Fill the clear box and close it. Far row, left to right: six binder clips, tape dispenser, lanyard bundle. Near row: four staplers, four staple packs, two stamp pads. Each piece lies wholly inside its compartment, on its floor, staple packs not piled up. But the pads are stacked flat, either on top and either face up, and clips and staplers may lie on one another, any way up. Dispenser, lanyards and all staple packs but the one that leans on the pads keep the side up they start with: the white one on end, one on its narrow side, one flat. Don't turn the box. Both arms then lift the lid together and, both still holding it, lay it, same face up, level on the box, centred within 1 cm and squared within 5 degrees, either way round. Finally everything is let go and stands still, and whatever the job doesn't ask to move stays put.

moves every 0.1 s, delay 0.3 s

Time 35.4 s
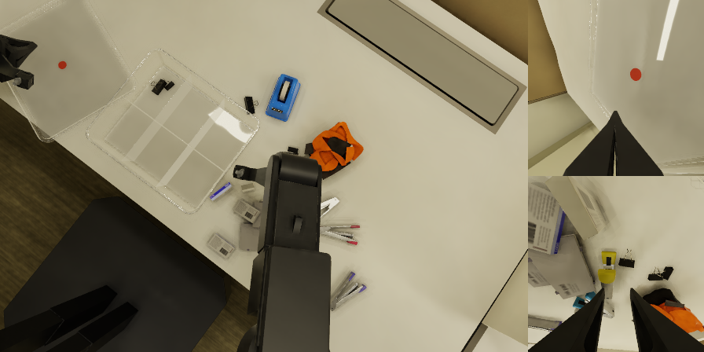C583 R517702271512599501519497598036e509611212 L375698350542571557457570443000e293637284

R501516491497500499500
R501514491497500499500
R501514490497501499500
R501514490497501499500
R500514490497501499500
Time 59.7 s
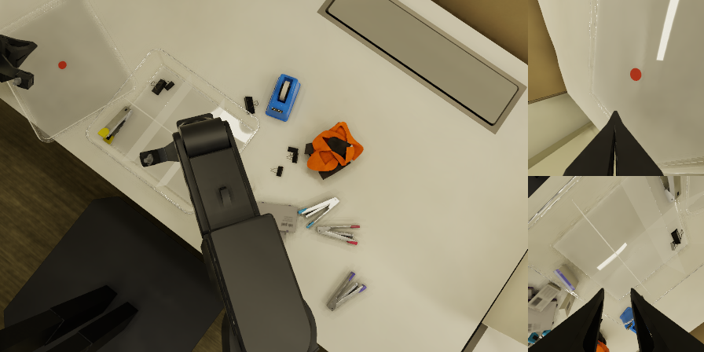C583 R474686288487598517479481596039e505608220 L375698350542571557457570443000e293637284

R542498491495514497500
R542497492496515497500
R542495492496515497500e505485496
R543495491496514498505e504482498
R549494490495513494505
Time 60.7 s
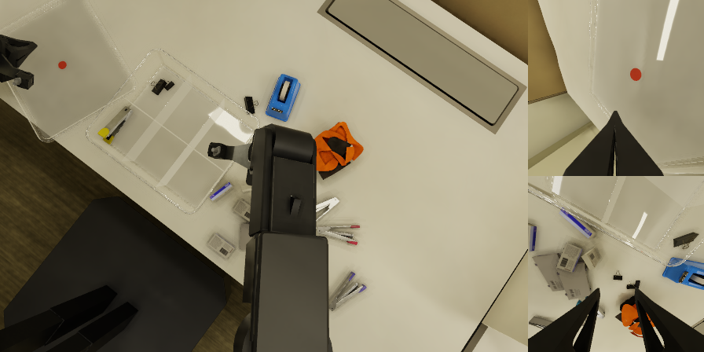C583 R507689278498600502520499598050e508605216 L375698350542571557457570443000e293637284

R501513499e495499508
R503513496e496499507
R505509498
R504507503
R504507502
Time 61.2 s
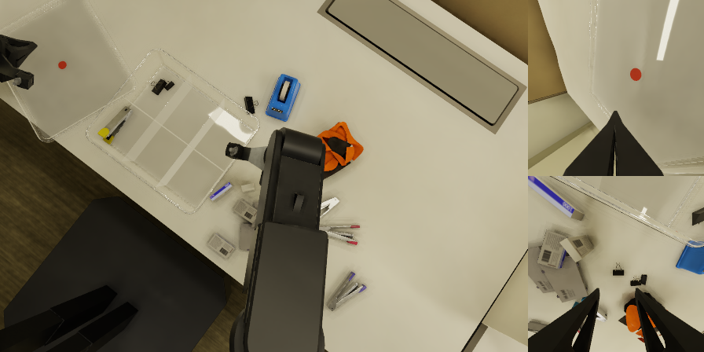C583 R511696278499600501523500597050e506606219 L375698350542571557457570443000e293637284

R503508499
R503509498
R503509498
R503508499
R502505499
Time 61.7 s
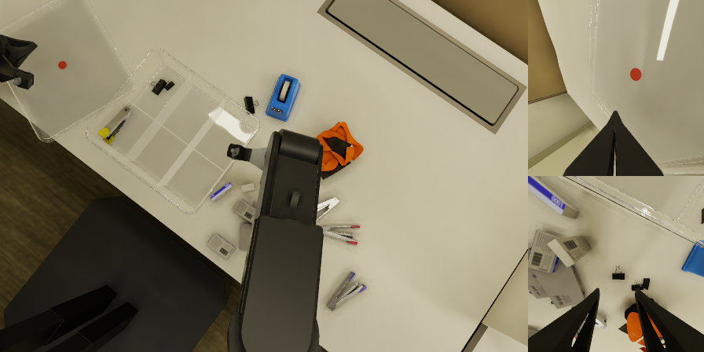C583 R511699279499600501524499597050e505607221 L375698350542571557457570443000e293637284

R503503499
R502501500
R503501500
R502501500
R503501499
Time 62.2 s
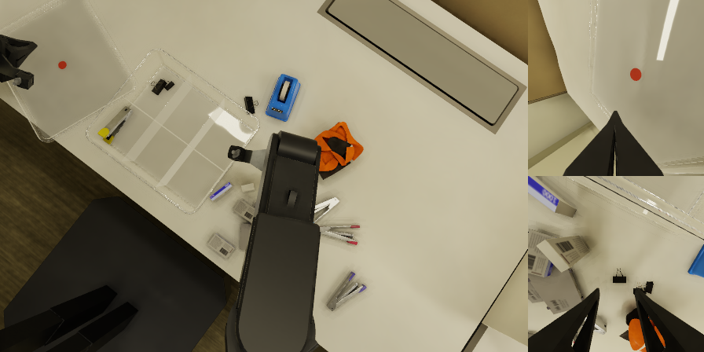C583 R511701279499600501524499597050e504608222 L375698350542571557457570443000e293637284

hold
hold
hold
hold
hold
hold
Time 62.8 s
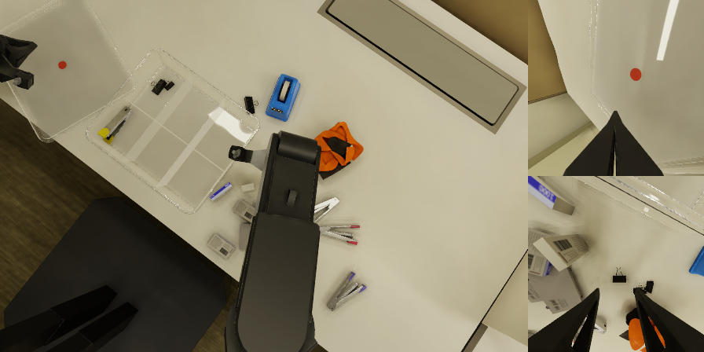C583 R512702278500600501524499597050e504608222 L375698350542571557457570443000e293637284

R499506501
R498510503500501500500
R496511502
R496509502
R500507501
R501507500
R500506499
R499507500
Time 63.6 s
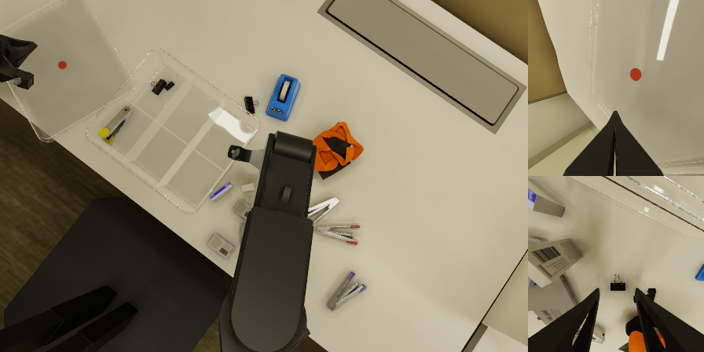C583 R511706279500600501525499597050e502611224 L375698350542571557457570443000e293637284

R499507501
R499504500
R498502500
R498501500
R498501500
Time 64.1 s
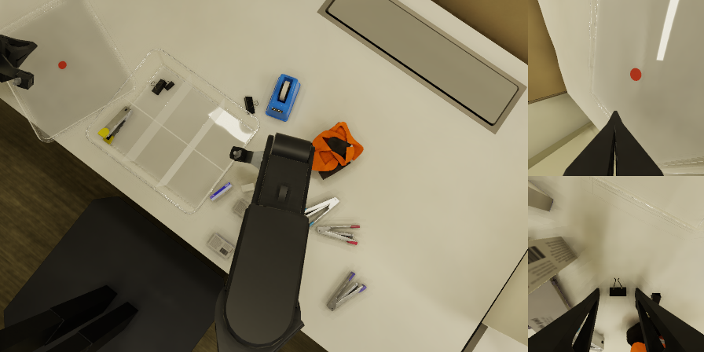C583 R512709279500600501525499597050e500612225 L375698350542571557457570443000e293637284

R498501500
R498501500
R498501500
R498501500
R498501500
R498501500
R498501500
R498501500
R498501500
R498501500500500500461
R498501500500500500461
R497501501500500501475
R497500500500500501491
R498500500500500500491
R498500500500500500491
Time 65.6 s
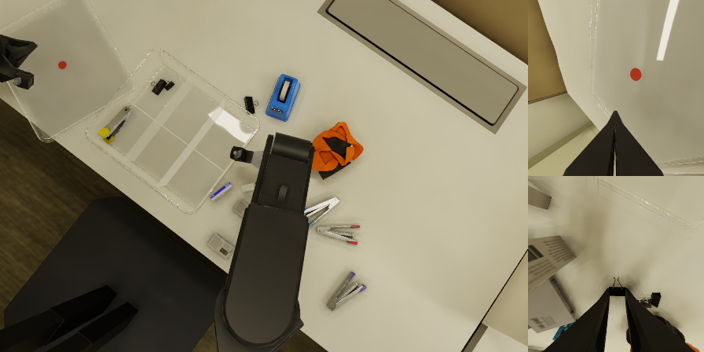C583 R512709279501600501525499597021e500612225 L375698350542571557457570443000e293637284

R497489500
R497479500
R489463509503501502490
R486451517504503501490
R483448526506502501490
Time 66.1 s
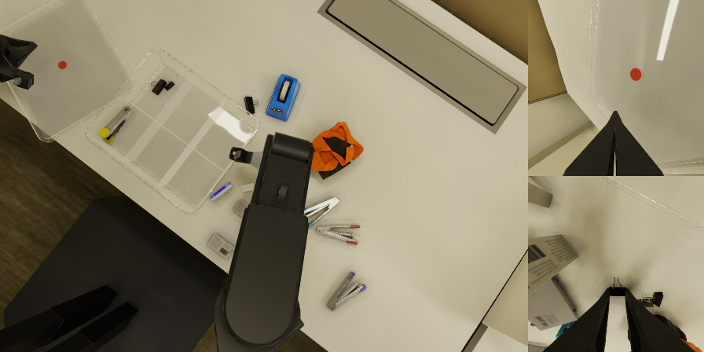C583 R511708278502600498525501597022e501612225 L375698350542571557457570443000e293637284

R481453528507501501490
R479465524506502501490
R477471523506503501490
R475477525506503501490
R471482527506503501490
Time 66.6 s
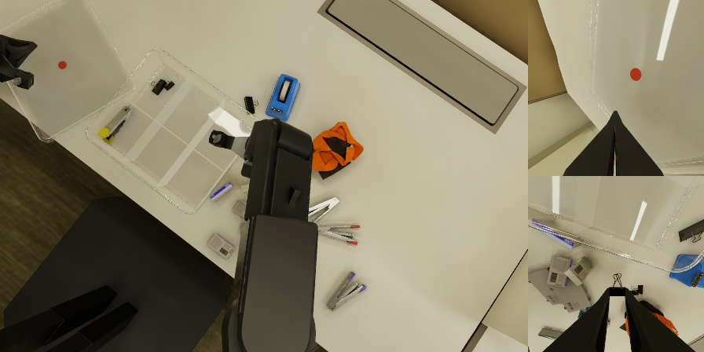C583 R500693283499600500532500595021e504608221 L375698350542571557457570443000e293637284

R467487528505503501490
R464490527505502502490
R465491525505502502490
R465494522504503502490
R464496521503503502490
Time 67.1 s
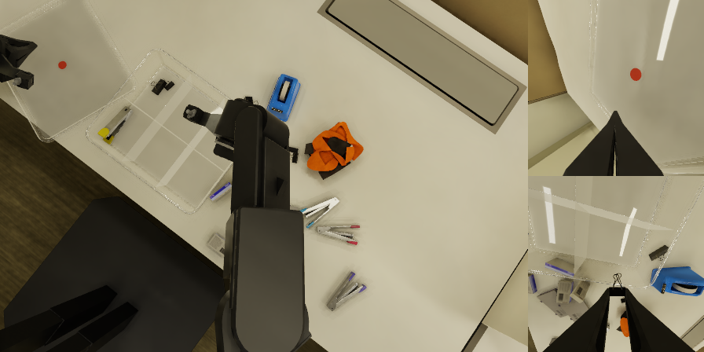C583 R489687295500600508540493591022e501609225 L375698350542571557457570443000e293637284

R463496522504502502490
R463495523504503503490
R464495521504503503490
R466495521504503502490e484512512
R467496521503504502490e483512512
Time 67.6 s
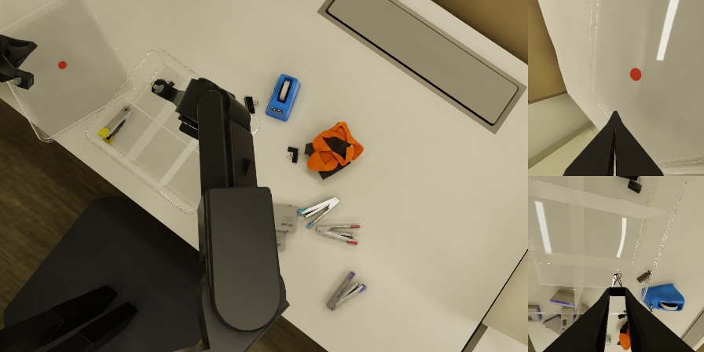C583 R474687305499599514548489587022e495613231 L375698350542571557457570443000e293637284

R466496522504504503490
R469496523503504501490
R475497522503505500490
R475498522503506500490
R475503520503505501490
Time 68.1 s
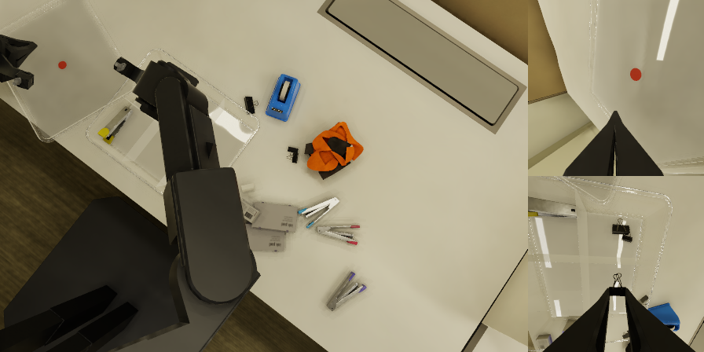C583 R456686315496598519554486583022e486617238 L375698350542571557457570443000e293637284

R476507519503505501490
R488517512501504500490
R498522504
R508523500
R509514499
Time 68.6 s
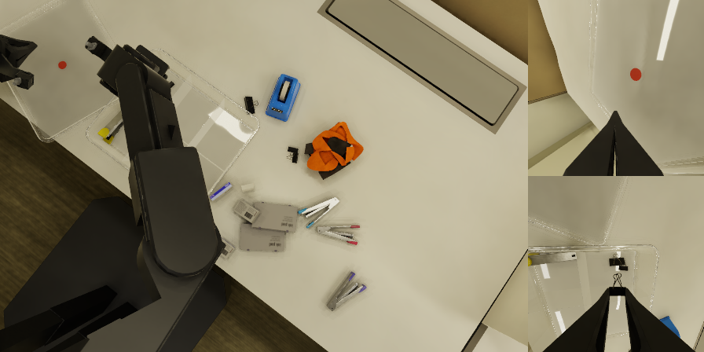C583 R442689324496597525560482578022e476620244 L375698350542571557457570443000e293637284

R507511500
R502508502
R502510501
R504510500
R505509500
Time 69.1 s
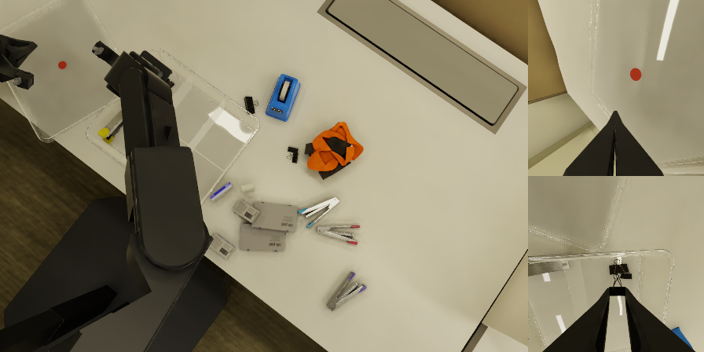C583 R443696324496597525561483577022e472622245 L375698350542571557457570443000e293637284

R505508500
R504508500
R503507500
R504504500
R503501501
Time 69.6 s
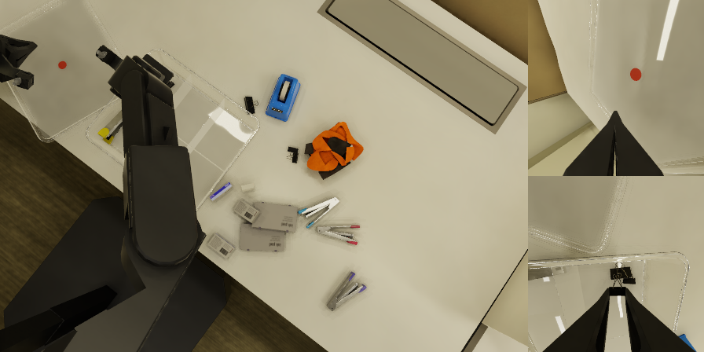C583 R443701324496597525561483577022e470623246 L375698350542571557457570443000e293637284

R504500501
R503500501
R503499501
R503499501
R503499501
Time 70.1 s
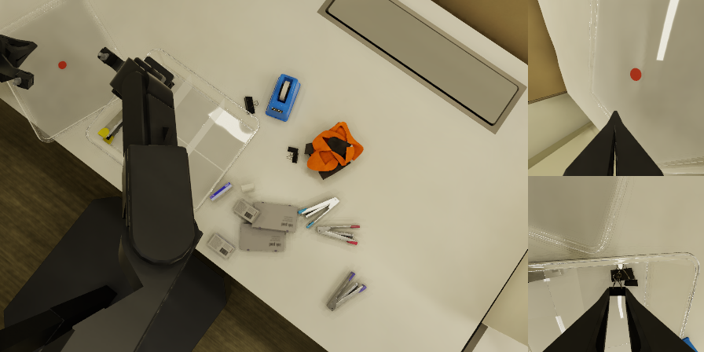C583 R443702324496597524561483577022e469624246 L375698350542571557457570443000e293637284

R502499501
R502498501
R502498501
R501498501
R501498501
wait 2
R500500500500500500514
R500500500500500500512
R500500500500500500509
hold
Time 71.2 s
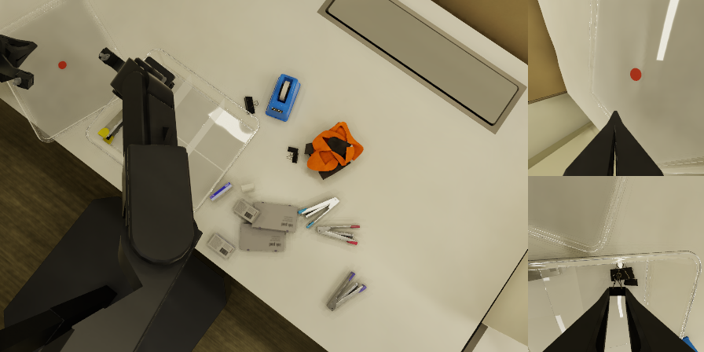C583 R444702324497597524561483577023e469624246 L375698350542571557457570443000e293637284

hold
hold
R500492500
R500485500
R497473502
R499462503502500502500
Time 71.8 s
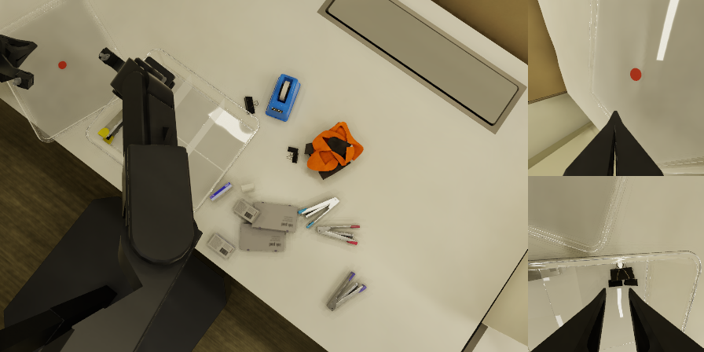C583 R444702324498597523561483577032e470623246 L375698350542571557457570443000e293637284

R509460500503499502500
R515467493502497503500
R523481484501496502500
R527488481501496502500
R527490480500496502500
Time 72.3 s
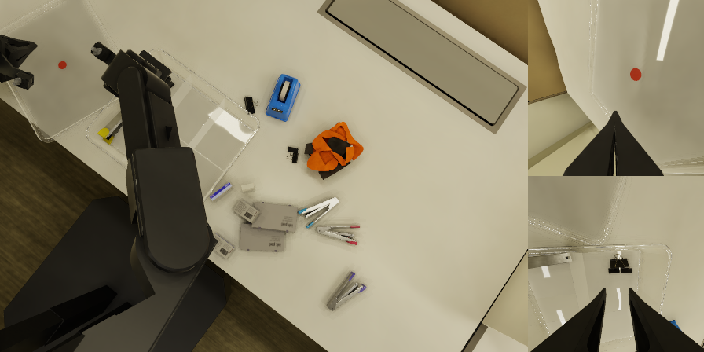C583 R445692322498597522560483578032e475621243 L375698350542571557457570443000e293637284

R526490480500497502500
R526489482501497502500
R526490481501496502500
R527491481500496501505
R527491481500496501505
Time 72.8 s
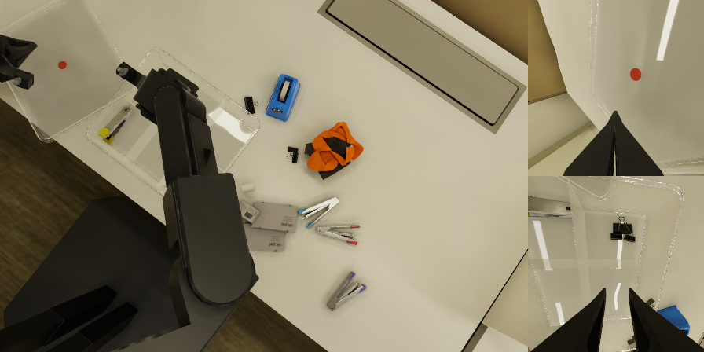C583 R460691309496598519554486583032e490620233 L375698350542571557457570443000e293637284

R527492481501496501505e519498477
R528493480501496501500e519499477
R527495480501497502500
R527498478499497501500
R527498478499497501505
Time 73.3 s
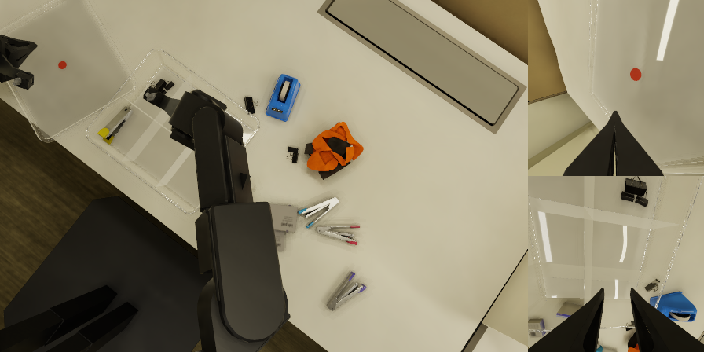C583 R473689300494598517548488587037e499618224 L375698350542571557457570443000e293637284

R528498479500497500505
R530496479500497500505
R529495479500496500500
R530493481500497500500
R531493481500497500500
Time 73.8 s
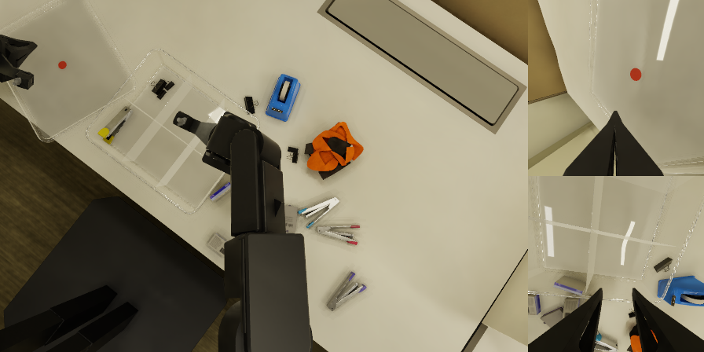C583 R486691289490599514543491590042e506617215 L375698350542571557457570443000e293637284

R532494481500497499505
R533494480500498499505e510494481
R533495479500498500505e510493482
R532495480501499501500
R534496479499499499500
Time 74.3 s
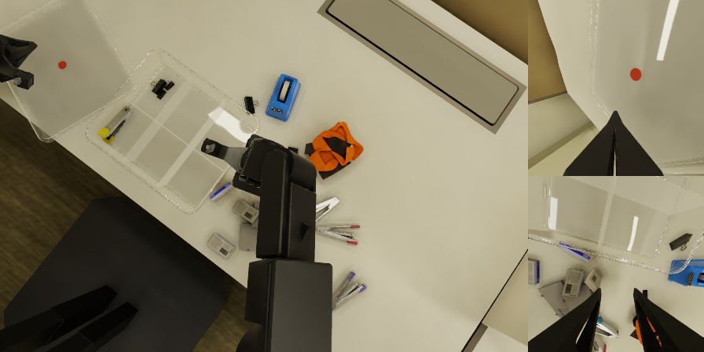C583 R500691276490599510533494594048e511613206 L375698350542571557457570443000e293637284

R535494479499499499500
R534494480500498499505
R534497477499498500505
R534497475498498499505e506478493
R534496477498498498500e505477495
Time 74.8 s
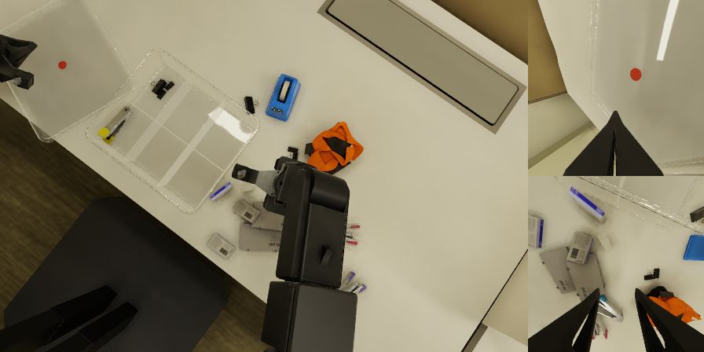C583 R512691268487599510528494596051e515610200 L375698350542571557457570443000e293637284

R536496476498498498500
R535497476499499499500
R535498474498498499505
R535497475498498499505
R525496485
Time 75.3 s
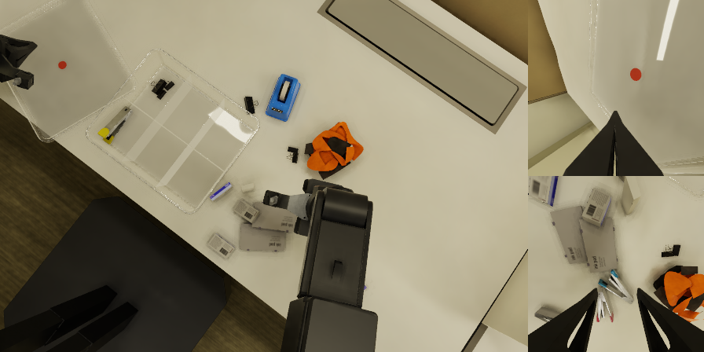C583 R527692256485599506520498598056e517602197 L375698350542571557457570443000e293637284

R522499486500501498500
R520501487501499499500
R523501483499500499500
R518498488
R512501495
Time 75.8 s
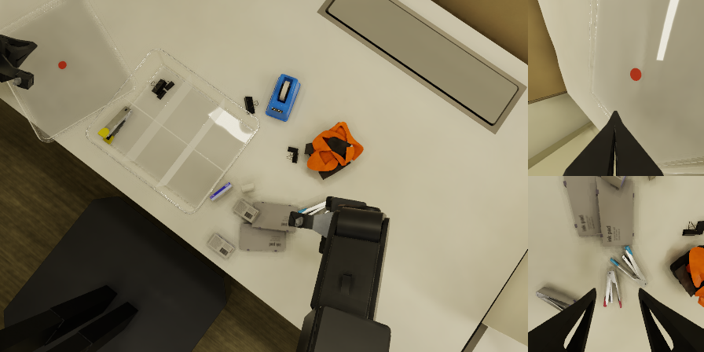C583 R536693248485599503515499599060e518599196 L375698350542571557457570443000e293637284

R507504500
R505508498
R503508497
R499511497
R498513497
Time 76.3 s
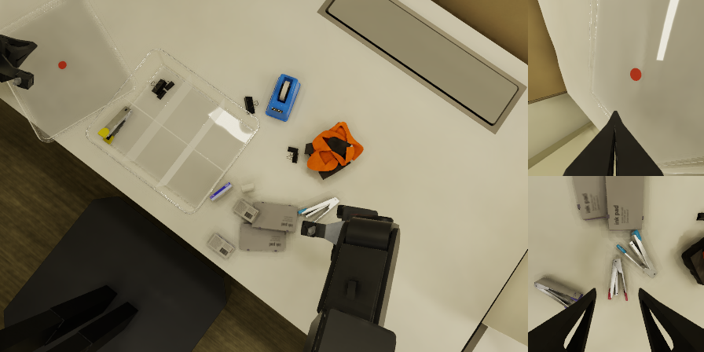C583 R542694245487599504516498599060e518599196 L375698350542571557457570443000e293637284

R499513496
R499512496
R499509496
R499506497
R498504498
